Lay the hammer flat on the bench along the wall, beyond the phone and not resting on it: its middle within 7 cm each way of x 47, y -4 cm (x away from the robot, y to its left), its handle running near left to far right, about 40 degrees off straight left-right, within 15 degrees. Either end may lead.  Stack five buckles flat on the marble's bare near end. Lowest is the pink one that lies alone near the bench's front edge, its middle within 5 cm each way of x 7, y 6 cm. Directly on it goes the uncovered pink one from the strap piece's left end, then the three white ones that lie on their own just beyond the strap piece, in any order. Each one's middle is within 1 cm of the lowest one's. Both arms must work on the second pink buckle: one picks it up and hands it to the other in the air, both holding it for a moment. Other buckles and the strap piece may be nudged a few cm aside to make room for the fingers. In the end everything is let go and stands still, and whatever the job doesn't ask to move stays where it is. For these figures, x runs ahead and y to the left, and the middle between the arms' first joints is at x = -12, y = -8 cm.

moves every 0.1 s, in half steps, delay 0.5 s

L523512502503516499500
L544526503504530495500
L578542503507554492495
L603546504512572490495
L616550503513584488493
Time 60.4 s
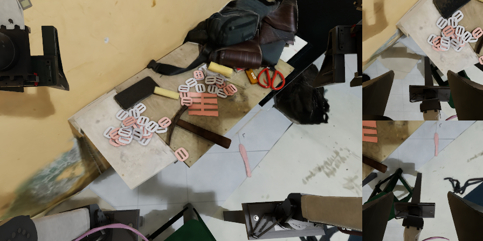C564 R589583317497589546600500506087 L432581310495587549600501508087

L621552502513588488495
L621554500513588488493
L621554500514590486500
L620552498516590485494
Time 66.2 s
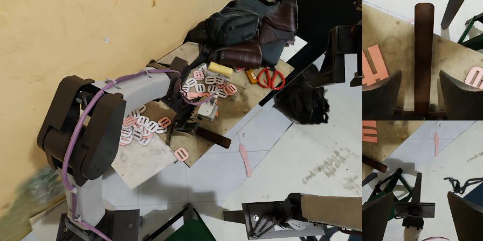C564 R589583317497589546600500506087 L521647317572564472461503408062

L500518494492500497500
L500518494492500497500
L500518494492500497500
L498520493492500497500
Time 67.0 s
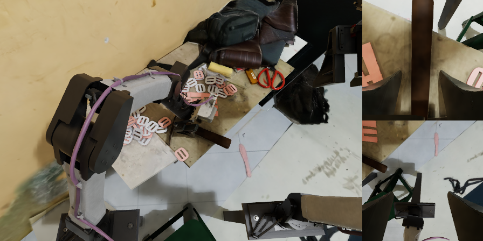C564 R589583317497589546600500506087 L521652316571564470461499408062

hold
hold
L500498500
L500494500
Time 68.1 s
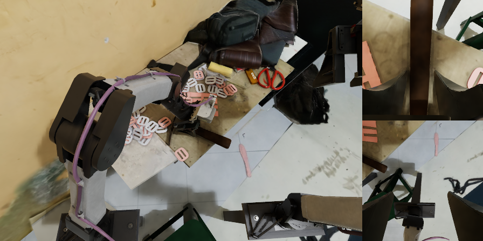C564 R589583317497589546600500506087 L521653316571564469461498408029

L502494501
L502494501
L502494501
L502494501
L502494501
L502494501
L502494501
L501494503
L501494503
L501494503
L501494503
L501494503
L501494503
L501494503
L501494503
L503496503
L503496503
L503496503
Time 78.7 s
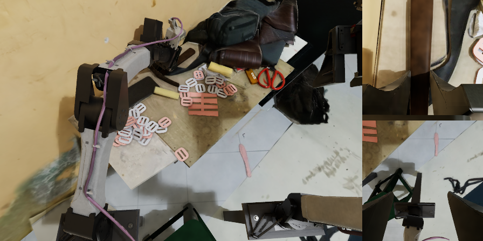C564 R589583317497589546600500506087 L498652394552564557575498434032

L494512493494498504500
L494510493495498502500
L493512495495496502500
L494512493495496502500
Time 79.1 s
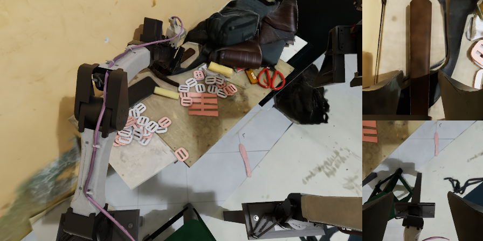C564 R589583317497589546600500506087 L499651394553562558574498433056

L494512493494496504500
L494512493494496504500
L494512493494496504500
L494512493495496502500
L493512495495496502500
L494512493494496504500
L494512493494496504500
L493512495495496502500
L494512493495496502500
L494512493494496504500
L494512493494496504500
L494512493494496504500
L493512495495496502500
L493512495495496502500
L494512493494496504500
L494512493494496504500
L494512493494496504500
L494512493495496502500
L494512493495496502500
L493512495495496502500
L493512495495496502500
L493510495495496502500
L495496496497496503500
L494480500501496503500
L495458502504496501500
L496438505508498501500
L497408501508498501500
L498380499508498501500
L506382455507500505500
L512396411505502510500
L513434366494504515500
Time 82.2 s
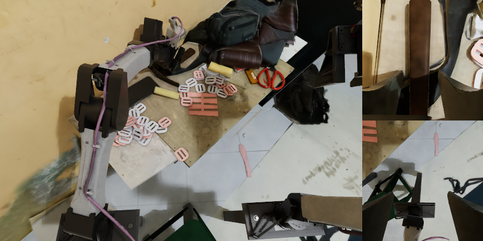C564 R589583317497589546600500506087 L499652394553563557574498433056

L523470351491506518500
L522498344487506519500
L513508343484504520500
L509502348486502520500
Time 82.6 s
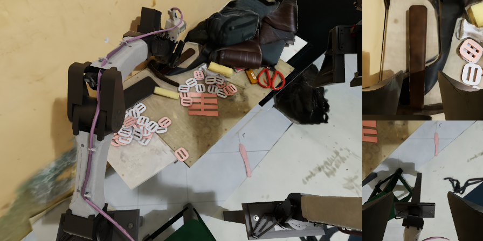C564 R589583317497589546600500506087 L498638387552564557574498433056

L507496347486502520500
L508498345487500519505
L506504345487498519505
L504510344484498520500
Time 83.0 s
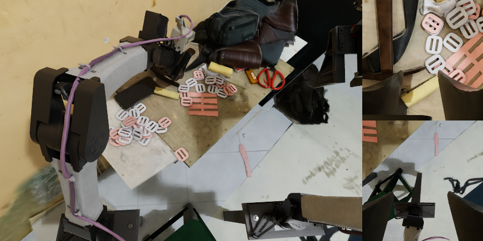C564 R589583317497589546600500506087 L502635362550571549570499429056

L504516344484496520500
L503522348485496518500
L499528346487494517500
L495530368488492515500
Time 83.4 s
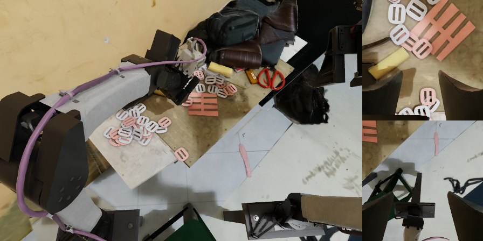C564 R589583317497589546600500506087 L506634336546578541566500425061

L492528390490490515500
L487538438494488511500
L483550470495490507500
L483554489496492505500
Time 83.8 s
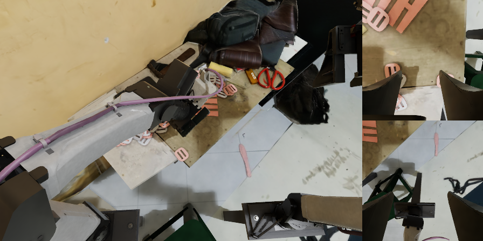C564 R589583317497589546600500506087 L509636310542584533562500421061

L484552492495496507500
L482550491495496507500
L482550491493496508500
L480540490493496508500
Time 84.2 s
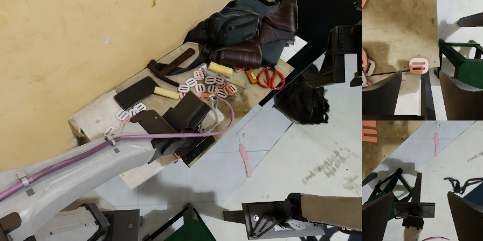C564 R589583317497589546600500506087 L511640297540587529561498421061

L484532492493496508500
L484526492495496507500
L486524493495498507500
L484522492495498509500
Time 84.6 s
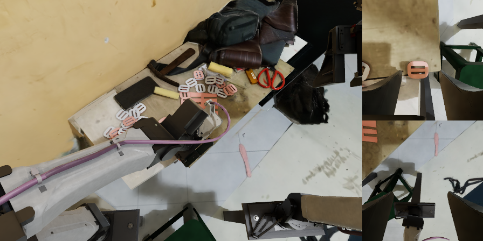C564 R589583317497589546600500506087 L511645297541586530561498421061

L484522492495496509500
L486522493495496507500
L484522492495496507500
L484522492495498509500
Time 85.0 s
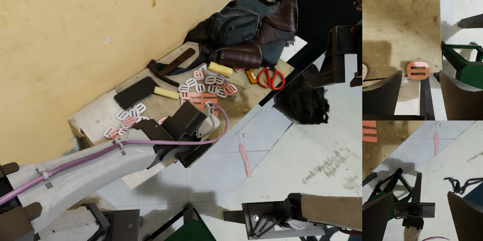C564 R589583317497589546600500506087 L510646297541586530562498421061

L484522492495498509500
L486520493495498507500
L486520493495496507500
L486522493495498507500
L486520493495498507500
L486520493495496507500
L486522493495496507500
L486522493495496509500
L486522493495498509500
L486520493495496507500
L486520493495496507500
L486520493495496507500
L486520493495498507500
L486520493495496507500
L486520493495496507500
L486520493495498507500
L482526496495498509500
L482530498496500511500
L482532498496500511500
L482532498496502511500
L481534499498502512500
L481532499498502510500
L481534495496502511500
L477538492493500512500
L478538490491498512500
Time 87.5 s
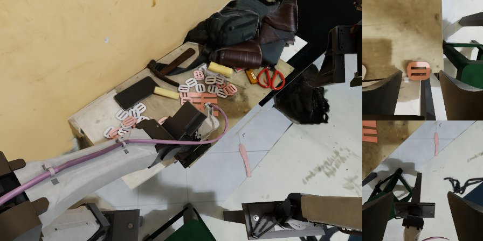C564 R589583317497589546600500506087 L510648297540587529561498421061

L479536488491498512500
L481536489491498512500
L481536489491498512500
L480536486491498512500
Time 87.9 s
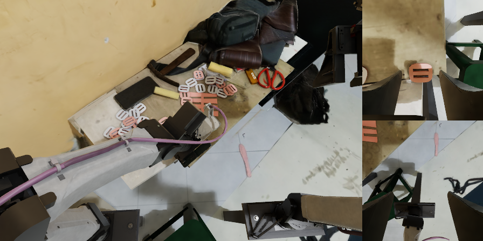C564 R589583317497589546600500506087 L510649298539588528560500420061

L480534486491498512500
L480532486491498512500
L480536486491498512500
L480536486491498512500
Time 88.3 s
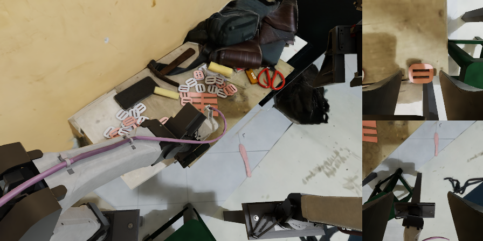C564 R589583317497589546600500506087 L509652297537589526560499420061

L500500500500500500500
hold
L498500499
hold
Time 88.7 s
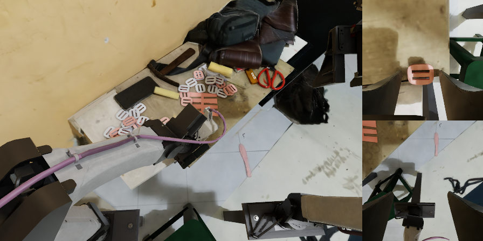C564 R589583317497589546600500506087 L508654297535590525560499420061

hold
hold
L496504499
L494508498499500504500
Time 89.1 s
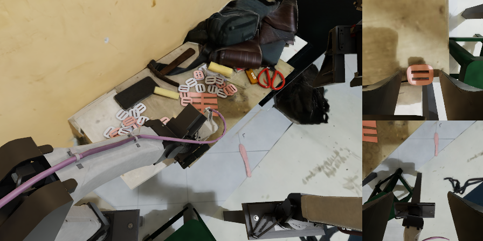C564 R589583317497589546600500506087 L509654297536590525560498420061

L492512497
L492516497496500505500
L491520495495498507500
L489522494495498509500
L500500500500500500500
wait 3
L498502499500500500460
L498502499500500500460
L498502499500500500460
L498502499499500502461
L498502499499500502461
L498502499499500502461
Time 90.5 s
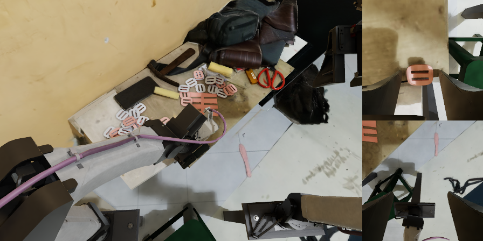C564 R589583317497589546600500506087 L509654297536590525559498420044

hold
hold
hold
hold
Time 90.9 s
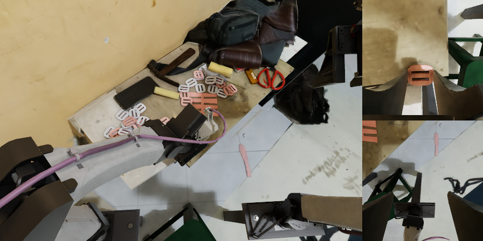C564 R589583317497589546600500506087 L509654297536590525559498419041

R474518512505486504500 L501486503503500497490
R449534522512472509500 L504470506507500492490
R408558530515450516492 L509450510513500488490
R379568532522434521492 L512432513517500483490
R364574533523424524490 L499436508513488488490
R359576529523420525494 L486448503507476492490
R359576529522418527491 L468464501502452494490
R359576529524416528494 L454476502500432494490
R357582528523416525492 L442488500498418495490
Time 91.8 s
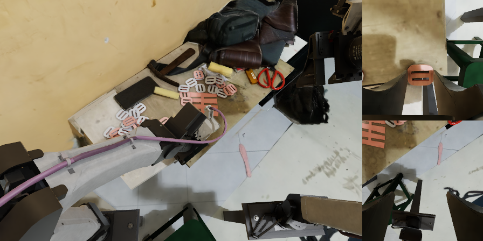C564 R579592325483583552597504525080 L510648298541587529559499419041

R356592526519416524494 L432502494495412496490
R357594524517416523493 L429506495497408497490
R359590525519418524500 L429504495497406497490
R361588523521422525500 L430502498500406496490
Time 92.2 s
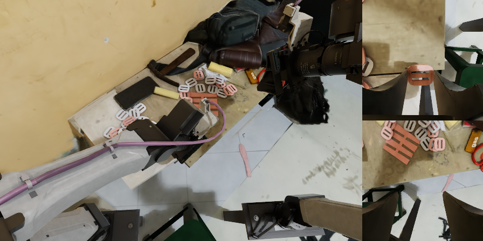C564 R558604334453571553579506561069 L508641298539584537570499429041

R361586523521426523500 L432502498502406494490
R380566520518436521500 L432502498502406494490
R395542523520446520500 L430502500502404494490
R431526515518464515500 L431500502504404495490
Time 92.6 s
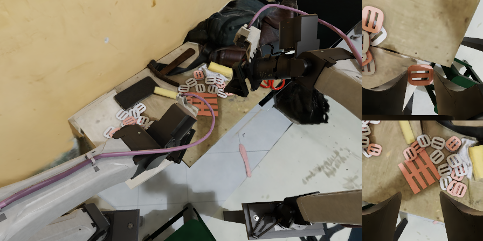C564 R536620343427558536547504588060 L498641297522586547593496463041

R456528505511480510500 L434496505508404495490
R474534497504490506500 L447492510511414493490
R483542489499494502500 L457490514513426494490
R488548481494496500500 L477504517511450493490
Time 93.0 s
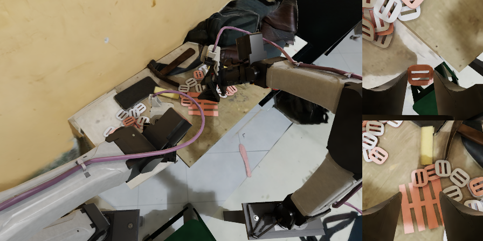C564 R517637347415550514516501599060 L488642294501588548600497505041

R491550478492496499500 L491520518508470495490
R492536482492498497500 L497534514503484497490
R493526485492498497500 L492544504499492502490
R494518487494498500500 L487544495497494503490
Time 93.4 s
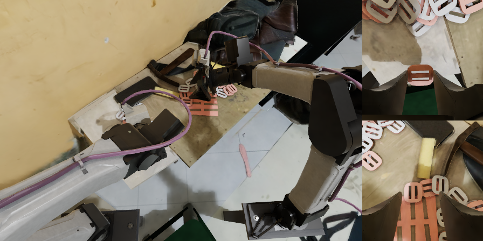C564 R513640350412546512510494599060 L478643292481588543589497545041

R496518488494498500500 L486538491495496502490
R496518488494498500500 L488526491497496503490
R496518488494498500500 L488520491
R496518488494498500500 L489514494
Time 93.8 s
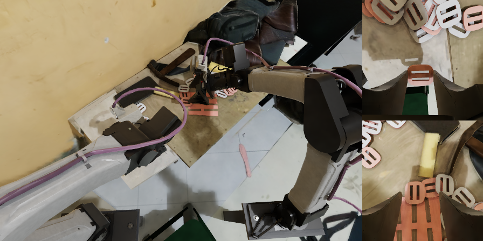C564 R512644349412547511509495599060 L479646295481588544584492553041

R496518488494498500500 L489514494
R496514488 L491514495
R495508490 L491514495
R496500494 L491514495
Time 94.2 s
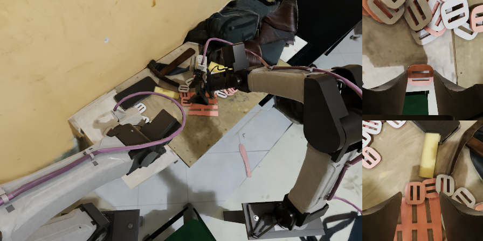C564 R512644349412547511509495599060 L479648295481588542584493554041

R497498497 L491512497
R497498497 L491512497
L491510497
R497498497 L491508497
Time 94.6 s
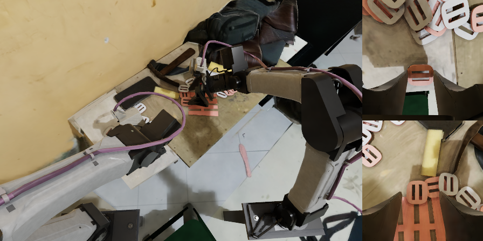C564 R512646348413548509509497600060 L479648295481588542584493554041

L491508497
R497498497 L492508497
L492508497
L492508497
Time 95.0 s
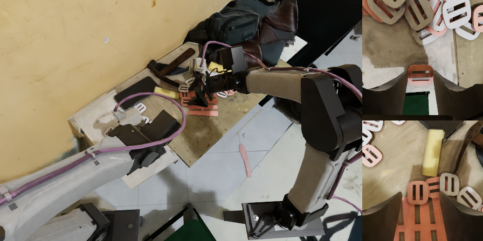C564 R512646348413548509509497600060 L478649294480589542584493554041

L492508497
L492508497
L492506497
L494502500
L497500503
L497500503
L497500503
L497500503
L497500503
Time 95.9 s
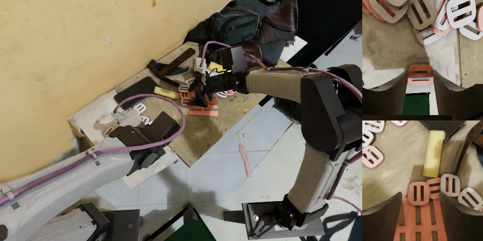C564 R511646347412547509509498600060 L478650294480589541584494554041

L497500503
L497500501
L497498501
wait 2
L498500499
L498502499
L496504499497500501490
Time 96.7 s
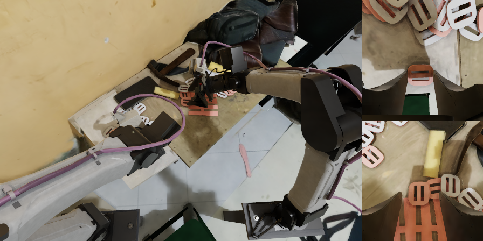C564 R511646347412547509509498600060 L478650294479588542583494555041

L496504499
L497510497495500502490
L498514495494500504490
L498512495494500504490
L498512495495500502490
L498512495494500504490
L498512495494500504490
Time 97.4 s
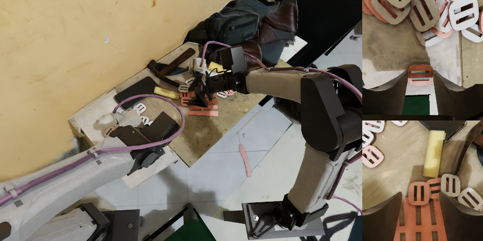C564 R511646347412547509509498600060 L477651294478589541583495555041

L498512495494500504490
L500500500500500500490
hold
hold
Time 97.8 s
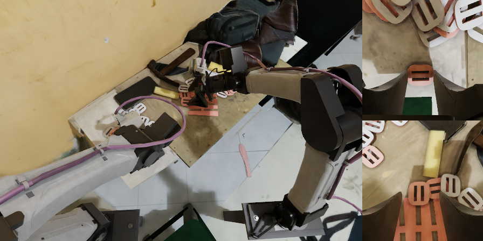C564 R511646347412547509509498600060 L476653293475589538583499555041

hold
L500500500500500500517
L500500500500500500517
L500500500500500500515
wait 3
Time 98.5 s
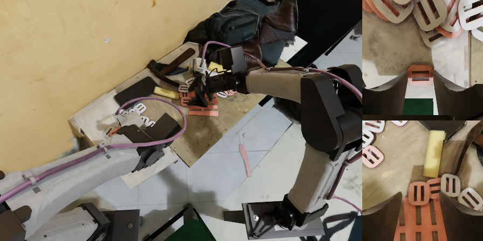C564 R511646347412547509509498600060 L476654293475589537583500555049

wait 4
R500506500503498499500
R501512498505498498500
R503516499506496496500
R503522497507496494500
R504524500507496492500
R505528498505496491500
R505530498503498492500
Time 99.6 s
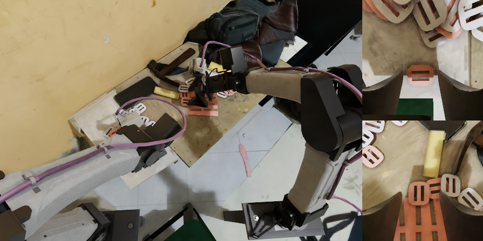C564 R511646347412547509508497600060 L476654293475589537583500555056

R508534496498500493500
R508530496498500493500
R505530498498500495500
R504528500498500495500
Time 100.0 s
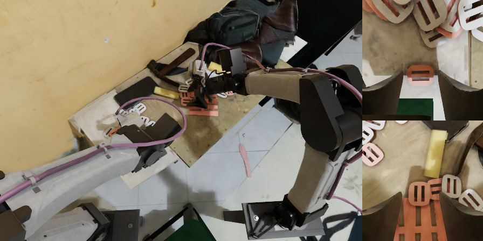C564 R511648347413548508506493600060 L476654293475589537583500555056

R505528498496500494500
R505528498496500494500
R505528498496500494500
R505530498496500494500
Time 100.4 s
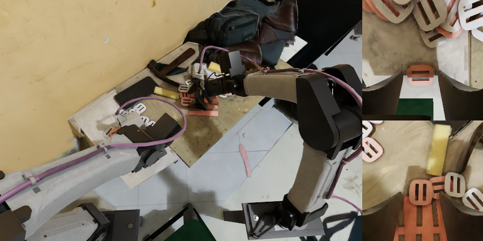C564 R511650346413549508505494600060 L476654293475589537583500555056

R500500500500500500500
hold
hold
hold
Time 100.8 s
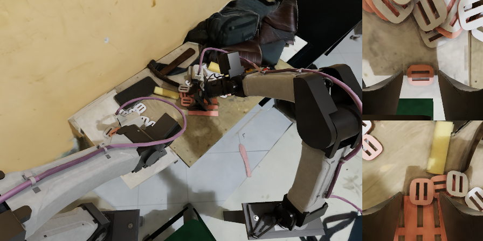C564 R512652346413550507505495600060 L476654293475589537583500555056

R500502500500500500460
R500502500500500500460
R501504498498500499460
R503504499498500499465
R501504498498500499465
R501502498498500499465
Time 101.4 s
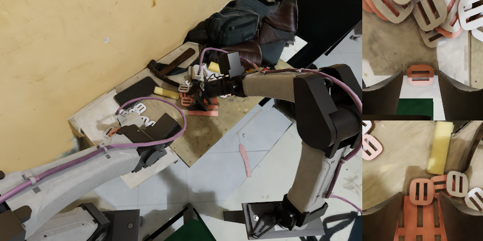C564 R511652346413549507505494600042 L476654293475589537583500555056

hold
hold
hold
hold
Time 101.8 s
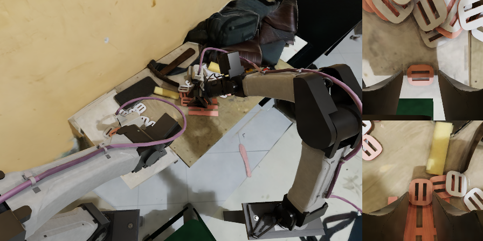C564 R511652346413549507505494600037 L476653293475589538583500555056

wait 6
R499486504504500501490 L504484506506500496500
R498472506508500503490 L509470510512500490500
R497450509513500505490 L513448516521500482500
R496430511517500506490 L516432519527500478500
R493416502515510506490 L510424525513500481500
R488408493513520505490 L503424527497502486500
R478418468505546504490 L501428556471504481500
R474432450495568502490 L506432583453510472500
R477448436485586501490 L508450595440518467505
R484454445482596502490 L514458590435524461505
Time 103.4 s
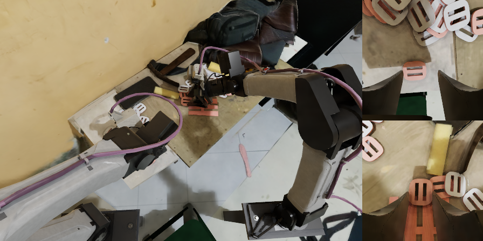C564 R511648346413548509505492600037 L477646295482587546582487556056

R491456460484602503490 L527460589445526458500
R498454470488606504490 L536460592453522459500
R506454483493596506490 L554464590466520464500
R514456492499588508490 L567470591478514468500
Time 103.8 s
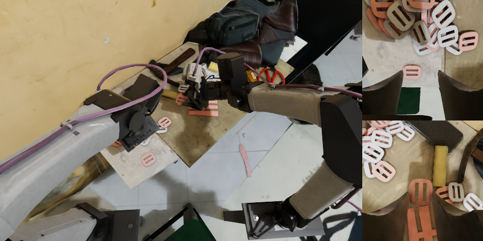C564 R503638333418548531530490595037 L472636309487598517577499564060

R521472512504568508490 L598478570491510478500
R521484523507550509490 L623482554499506485500
R519490528509534510490 L615488500503504492500
R513502522507524509490 L598494460505500498500
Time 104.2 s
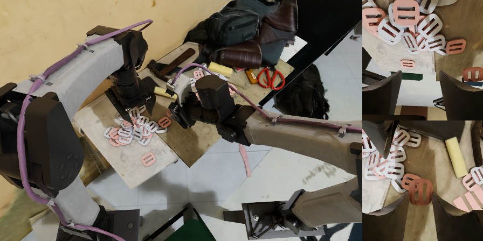C564 R497635322434554552560496580037 L473632322499599489580508559061

R510512512505516504490 L556508465501496496500
R508516507504514501490 L529508490503494492500
R508508507504510501490 L517508511504496489500
R507498509503510503490 L513510511502498488500
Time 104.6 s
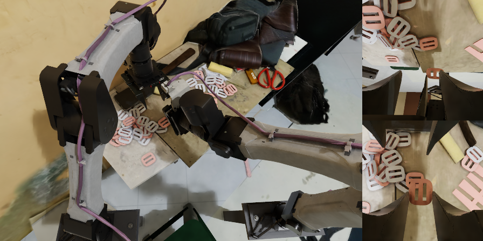C564 R498634322447553567578498563037 L487631331503599484584506554061

R507494511505508504490 L512510509500498487500
R507494511506508502490 L511514506498500489500
R507494511506508502490 L510508502497500490500
R509494510504508501490 L509506499496500492500
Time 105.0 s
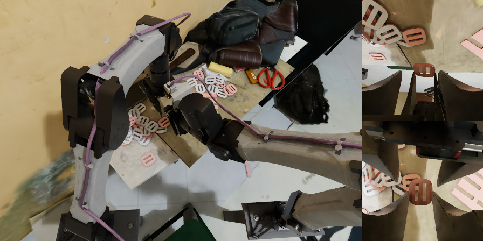C564 R499637322450552569580498560037 L494637328503599484584506554061

R507494509504508501490 L508506496496502494500
R507494509504506501490 L508504496496502494500
R507494509504506501490 L507504498496502494500
R507494509504506501490 L507504498496502494500
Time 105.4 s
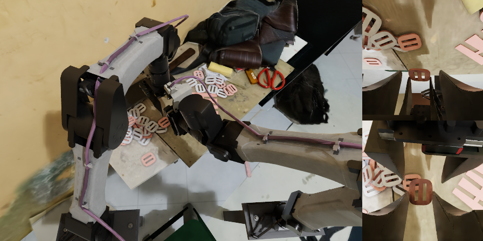C564 R499636322450552569580499560037 L495639329506599486583503555061

R507494509504506501490 L509504499496502492500
R507494509504506501490 L509502499496502492500
R507496509504506501490 L507502498496502492500
R507496509504506501490 L507502498498502495500
R505496508504506501490 L507502498498502495500
R504494508 L507502498498502495500
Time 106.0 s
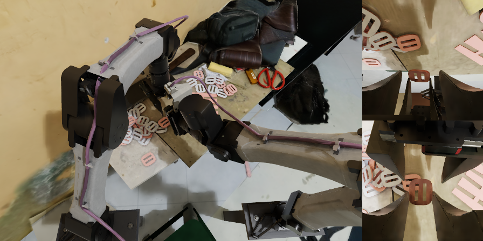C564 R499636322450552569580499559037 L495639329506599485583504555061

R504496508 L507502498498502495500
R502496505 L507502498498502495500
R502496505 L507502498498502495500
R502496505 L507502498498502495500
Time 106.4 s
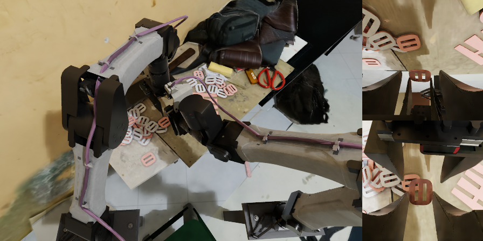C564 R499636323451551570581498558037 L495639329506599485583503556061

R502496505 L505502498
R502496505
R502496505
R503498503
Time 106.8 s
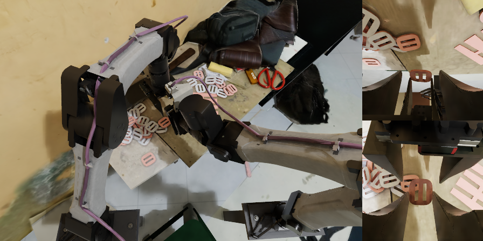C564 R499636323451551571581498558037 L495639329507599485583503556061

hold
hold
hold
hold
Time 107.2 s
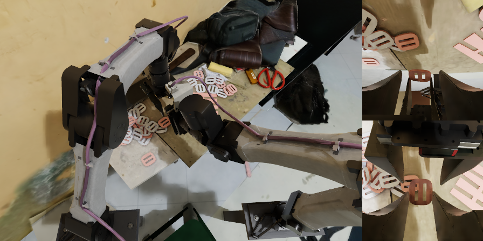C564 R499636323451550571582498558037 L495639329508598484583502555061

R499496502499502504490 L500500500500502500500
R497494503499506508490 L500500500501504498500
R496492505498506510490 L500500500501506498500
R497492503497506509490 L499500497499506497500
